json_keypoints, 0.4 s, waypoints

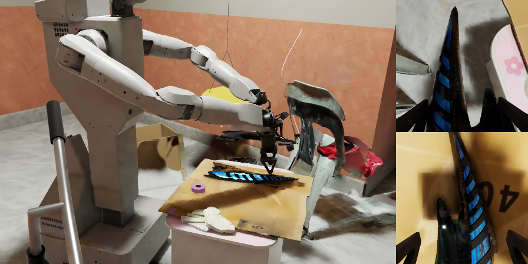R 730 74 82, 15 2 -99, 13 -99 0, 89. L 715 329 117, 52 -17 -84, -29 -96 1, 73. Camera 960 -1448 791, -33 88 -34, 94 35 0
{"right": {"points": [712.7, 71.1, 200.5, 723.0, 127.9, 82.0, 737.6, 20.1, 81.5]}, "left": {"points": [653.3, 349.3, 218.0, 701.4, 284.3, 117.8, 728.9, 373.5, 116.6]}}

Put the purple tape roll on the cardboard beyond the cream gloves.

{"right": {"points": [557.1, -31.7, 202.7, 591.1, 36.2, 94.7, 617.3, -70.5, 91.8]}, "left": {"points": [653.3, 349.1, 218.2, 707.4, 303.7, 117.7, 722.8, 353.7, 117.1]}}
